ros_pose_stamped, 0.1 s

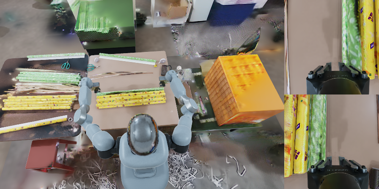R 680 -223 23, 25 24 -94, 96 3 26, 20. L 657 422 22, 26 -15 -95, -96 -3 -26, 20. Camera -141 5 1435, 45 -2 -89, -7 -100 -1
right_pose: {position: {x: 0.6802, y: -0.2229, z: 0.0227}, orientation: {x: 0.675, y: 0.717, z: 0.175, w: 0.009}}
right_gripper: {position: 0.0196}
left_pose: {position: {x: 0.6569, y: 0.4223, z: 0.0218}, orientation: {x: -0.704, y: 0.694, z: -0.148, w: 0.040}}
left_gripper: {position: 0.0202}

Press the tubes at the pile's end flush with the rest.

right_pose: {position: {x: 0.6731, y: -0.2225, z: 0.0217}, orientation: {x: 0.676, y: 0.716, z: 0.174, w: 0.010}}
right_gripper: {position: 0.0198}
left_pose: {position: {x: 0.6499, y: 0.4187, z: 0.0203}, orientation: {x: -0.703, y: 0.695, z: -0.148, w: 0.040}}
